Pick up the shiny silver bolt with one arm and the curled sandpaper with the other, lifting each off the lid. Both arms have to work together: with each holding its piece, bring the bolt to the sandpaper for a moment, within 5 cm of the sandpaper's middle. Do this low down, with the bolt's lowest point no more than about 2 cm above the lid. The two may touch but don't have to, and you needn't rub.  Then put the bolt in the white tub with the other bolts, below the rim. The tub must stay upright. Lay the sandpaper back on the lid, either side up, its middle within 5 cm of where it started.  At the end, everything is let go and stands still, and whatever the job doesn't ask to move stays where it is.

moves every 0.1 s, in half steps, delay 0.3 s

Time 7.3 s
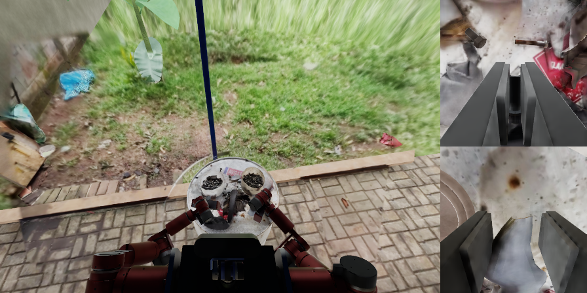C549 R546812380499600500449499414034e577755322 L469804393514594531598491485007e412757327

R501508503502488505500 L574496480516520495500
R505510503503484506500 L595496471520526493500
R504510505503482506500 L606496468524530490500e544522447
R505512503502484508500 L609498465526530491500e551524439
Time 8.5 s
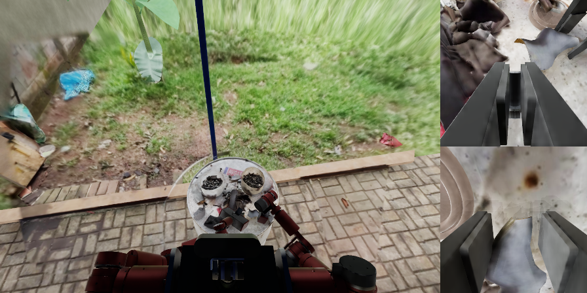C549 R547816382488599502472499404034e583758320 L521802379547571552577495437007e428761310

R502506501e498502496 L518524505e525486493
Re497502498 L504506498e502494508
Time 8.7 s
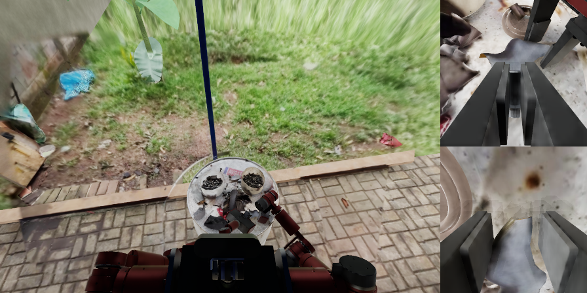C549 R547817382487599502472498404034e583758320 L531805377553566553571498430007e432759310

R498504499 L509516505
R500508500 L510526510
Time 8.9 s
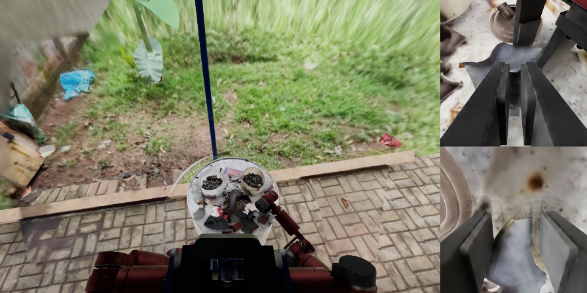C549 R547818382487599502472498404034e583758320 L535809377555565553570500428007e435757310

R500506500e501502498 L506512506e509486512
R500504500 L504510505
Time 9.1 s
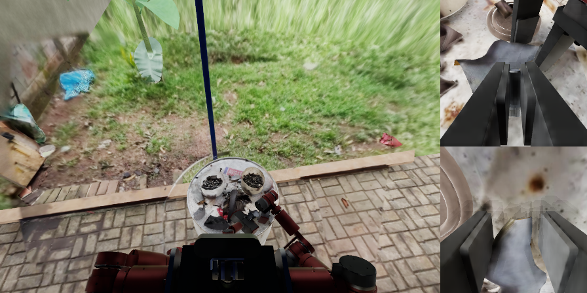C549 R547818382487599502472498404034e583758320 L535810377555565553570499428007e436756311

L502508504
hold
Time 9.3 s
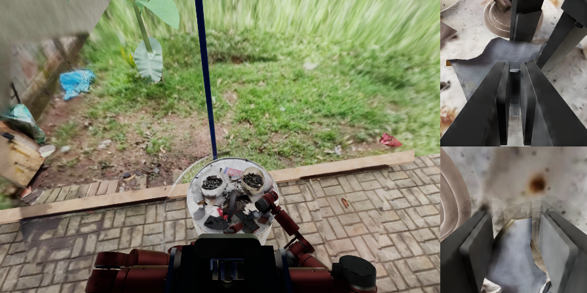C549 R547819382487599502472498404034e583758320 L536813378555565553570499428007e437754312

hold
hold
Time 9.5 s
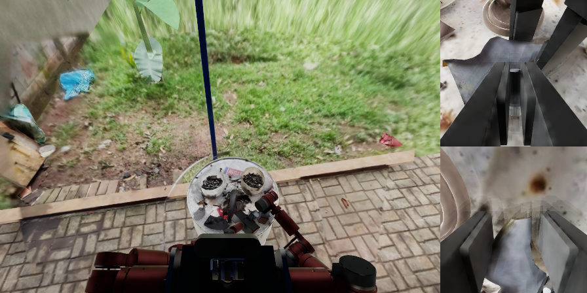C549 R547819382487599502472498404034e583758320 L537814379555565553570499428007e438753313

L492472493500496500500
L485444487499494502500
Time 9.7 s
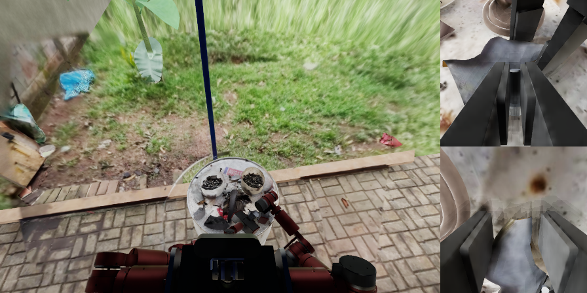C549 R547819382487599502472498404034e583758320 L537814379555565553570499428007e438753313

R499500497500508496500 L460424486497492501500
R497500494499516490500 L437412494495488502500
R495500493496516491500 L412438517495486502500e475536458
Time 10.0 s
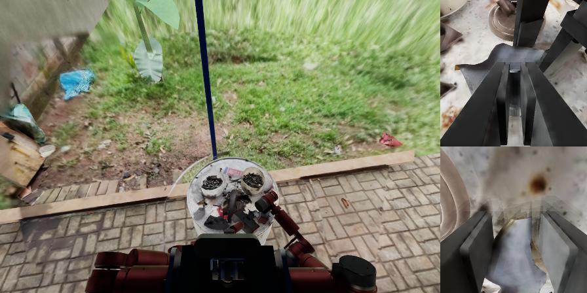C549 R547819382487599502472498404034e583758320 L536811379554565554571500429007e438754312

R494500494498516492500 L396462538497488501500e472532464
R495500497498516492500 L387482542493486501500
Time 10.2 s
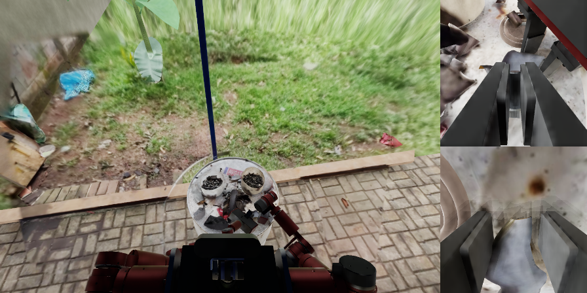C549 R547819382490599502468499405034e582758319 L530801377550567555574500433007e434759309

R497500498498514492500 L386484548496486502500
R498500499498510495500 L385482552498488503500
